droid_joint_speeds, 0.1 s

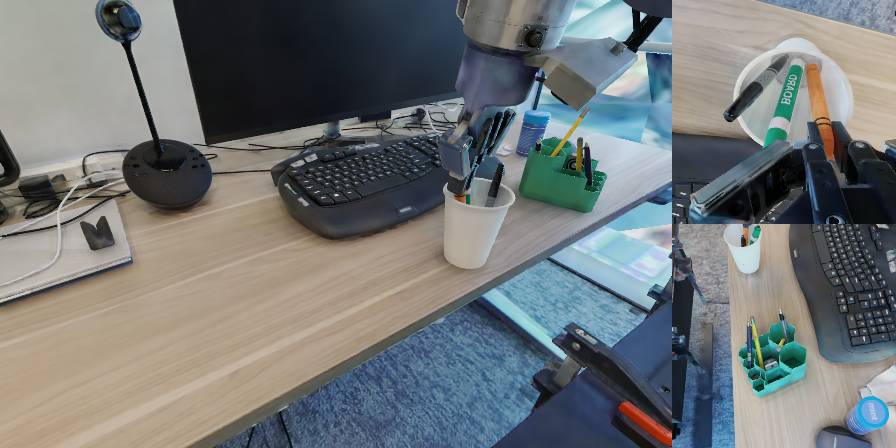R joints -7 19 17 -134 -27 161 17, 544 116 126, 18 -2 -98, -27 96 -7, 14. Camera 254 455 330, 75 -40 -53, -49 -87 -3

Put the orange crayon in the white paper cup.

[-0.02, -0.07, 0.02, -0.08, 0.02, 0.02, -0.02, 0.70]
